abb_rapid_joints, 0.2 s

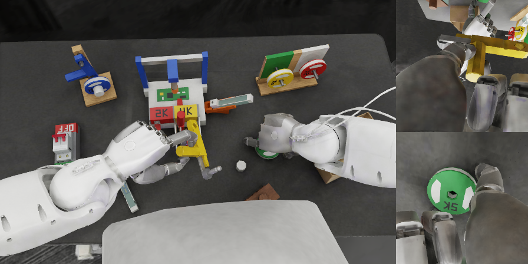R joints 97 -42 -52 89 -136 -10 4, 451 -171 20, 30 -15 -94, -46 -89 0, 83, tips -51 -46 202, -50 -144 200, -16 -72 106, 1 -77 95, 21 -84 84. L joints 70 -61 -19 114 -106 -36 -3, 372 43 197, 22 -69 -69, 79 -29 54, 17, tips -42 82 195, -41 109 195, -17 71 106, 1 78 96, 18 81 87. Camera 158 26 840, 37 0 -93, -1 -100 0
T_ROB_R: MoveAbsJ [97.0,-41.5,-52.4,89.3,-136.2,-9.6,3.5], vmax, fine, tool0;
T_ROB_R: g_MoveTo 83.3;
T_ROB_R: Set_thumb [-50.9,-46.4,202.2];
T_ROB_R: Set_index [-50.3,-143.8,199.9];
T_ROB_R: Set_middle [-16.2,-72.1,106.2];
T_ROB_R: Set_ring [1.4,-77.1,94.5];
T_ROB_R: Set_little [20.7,-84.2,84.1];
T_ROB_L: MoveAbsJ [70.1,-61.4,-18.8,113.9,-105.6,-35.8,-3.5], vmax, fine, tool0;
T_ROB_L: g_MoveTo 17.3;
T_ROB_L: Set_thumb [-41.9,81.6,195.4];
T_ROB_L: Set_index [-41.4,108.5,195.4];
T_ROB_L: Set_middle [-17.2,71.4,105.5];
T_ROB_L: Set_ring [0.6,78.0,96.4];
T_ROB_L: Set_little [18.3,80.9,86.6];

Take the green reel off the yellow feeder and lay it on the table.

T_ROB_R: MoveAbsJ [97.0,-41.4,-52.4,89.2,-136.0,-9.6,3.7], vmax, fine, tool0;
T_ROB_R: g_MoveTo 86.2;
T_ROB_R: Set_thumb [-50.7,-47.1,202.2];
T_ROB_R: Set_index [-50.0,-143.1,200.0];
T_ROB_L: g_MoveTo 0.0;
T_ROB_L: Set_thumb [-41.9,81.4,195.5];
